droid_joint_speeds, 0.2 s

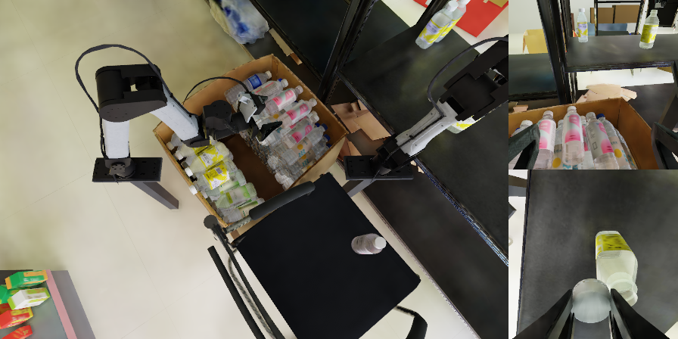R joints -61 92 90 -88 1 -113, 132 -642 189, -2 0 -100, 79 -62 -2, 31. L joints -75 114 37 68 -10 -2, 151 -55 95, 42 -89 -15, -90 -43 1, 95. Camera -291 2 829, 33 -1 -94, -1 -100 0

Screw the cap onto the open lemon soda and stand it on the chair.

[-0.10, 0.03, 0.01, 0.00, -0.01, -0.10, 0.73, 0.00, 0.00, 0.00, 0.00, 0.00, 0.00, 0.02]
